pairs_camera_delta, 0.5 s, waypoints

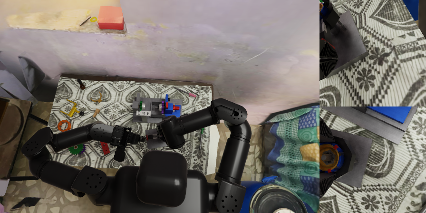R 34 160 1164, -2 32 95, 41 87 -28, 52. L -94 187 1171, 48 20 86, -83 -22 51, 0. Camera 1243, 1 -32 -95

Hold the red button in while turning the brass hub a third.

R: position x=+0 y=+0 z=+0 rotation rx=-0.2 ry=+7.9 rz=+24.5 grip=-12 | L: position x=+3 y=+0 z=+0 rotation rx=-0.2 ry=+0.2 rz=-0.1
